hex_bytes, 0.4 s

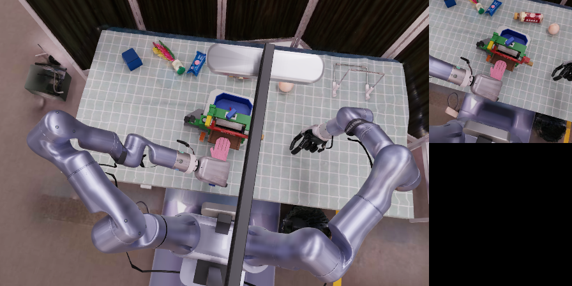R 284 1051 284, -88 34 -33, 12 83 54, 39, tips -30 92 116, -48 123 138, -41 79 80, -55 82 68, -71 77 58. L -5 999 162, -9 97 -24, 97 2 -26, 21, tips 9 101 118, 30 115 147, 33 77 94, 46 80 80, 63 78 73. Camera 1177, 0 96 28, 100 0 0

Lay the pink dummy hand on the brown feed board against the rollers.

8008008008008008008C08008008008008008008008008008008008008008008008798068037FF801800FFF800800800800800800800800800800800800800800800
